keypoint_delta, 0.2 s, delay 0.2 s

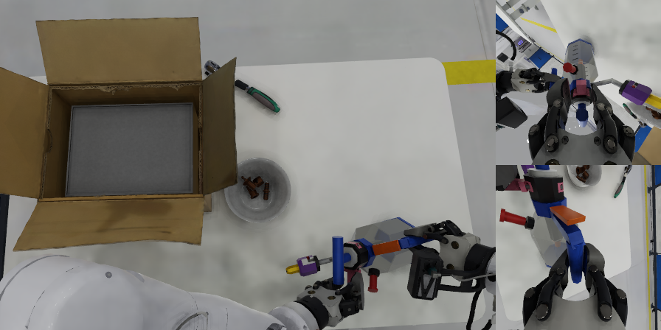R 289 811 74, -62 68 40, 8 -45 89, 17. L 181 827 -8, 68 63 38, -72 66 19, 35. Camera 970, 0 97 25, 100 0 0

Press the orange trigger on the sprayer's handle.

R500500500501492516499508485 L468448478507505482509493486
